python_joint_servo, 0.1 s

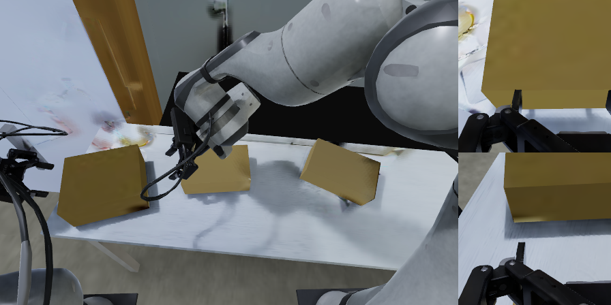R joints 16 25 24 -124 70 146 53, 404 153 105, -17 69 -71, 97 24 0, 87. L joints 12 10 35 -140 -46 110 -23, 344 473 121, 18 -70 -69, -97 -24 -1, 88. Camera -6 3 711, 61 -5 -79, -2 -100 4
right.servo_j([0.286, 0.430, 0.412, -2.169, 1.217, 2.547, 0.931])
right.gripper.move(0.087)
left.servo_j([0.212, 0.178, 0.611, -2.447, -0.803, 1.914, -0.400])
left.gripper.move(0.088)

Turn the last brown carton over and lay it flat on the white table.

right.servo_j([0.240, 0.345, 0.421, -2.268, 1.307, 2.534, 0.865])
left.servo_j([0.181, 0.139, 0.608, -2.456, -0.760, 1.898, -0.443])
